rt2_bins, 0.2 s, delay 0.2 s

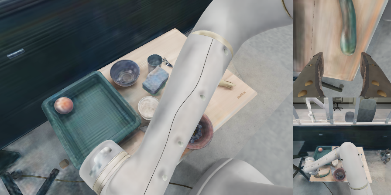R 386 276 66, -1 0 -100, -99 -17 1, 69. Camera 369 239 617, 34 -30 -89, -65 -76 0

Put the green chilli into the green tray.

0 125 117 112 128 128 129 145
